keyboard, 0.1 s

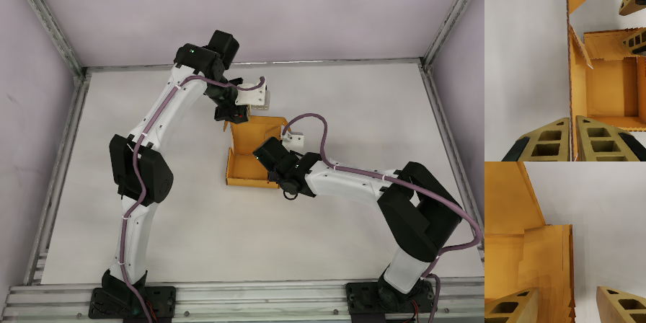R 94 876 468, 4 80 60, 99 3 -10, 40. L -12 764 555, 46 89 5, -9 10 -99, 1. Camera 943, -2 87 48, 100 3 0

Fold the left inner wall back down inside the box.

R> a1 f3 L> x1
